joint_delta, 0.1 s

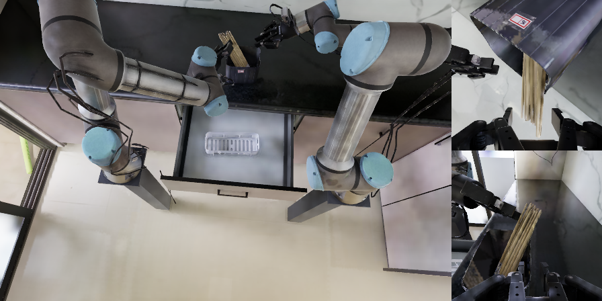R joints 95 -64 106 -133 -35 92, 553 -52 150, -4 82 -58, 100 6 1, 26. L joints 23 -76 119 -23 44 123, 506 88 165, 92 -32 -23, 9 74 -66, 60. Camera -304 28 1054, 36 1 -93, 9 -100 2

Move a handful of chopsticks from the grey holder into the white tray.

R517520500460499528499 L519531469498514517499
